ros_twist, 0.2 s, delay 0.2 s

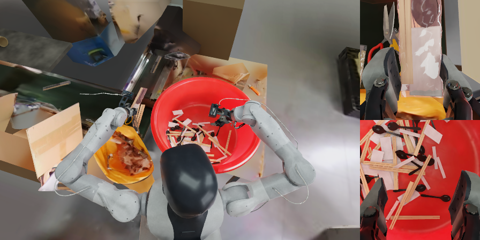R 437 -201 316, 34 60 -72, 93 -33 17, 75. L 578 279 247, 68 -22 -70, -35 -93 -4, 46. Camera -103 20 1257, 50 -3 -87, -6 -100 0

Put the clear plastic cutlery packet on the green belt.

right_twist: {linear: {x: 0.000, y: 0.000, z: 0.000}, angular: {x: 0.00, y: 0.00, z: 0.00}}
right_gripper: {position: 0.076}
left_twist: {linear: {x: 0.047, y: 0.087, z: -0.058}, angular: {x: -0.05, y: 0.03, z: 0.45}}
left_gripper: {position: 0.000}
